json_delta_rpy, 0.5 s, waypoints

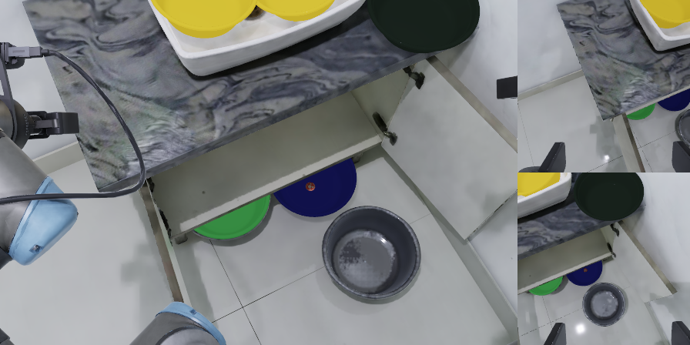R 391 -355 415, 47 0 -88, -2 -100 0, 88. L 376 358 431, 49 -1 -87, -1 -100 1, 87. Camera -49 79 1160, 41 -3 -91, -8 -100 0

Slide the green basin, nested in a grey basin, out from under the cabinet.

{"right": {"position": {"x": 115.2, "y": 87.0, "z": -122.7}, "rotation": {"roll": 7.7, "pitch": 2.5, "yaw": -10.7}}}
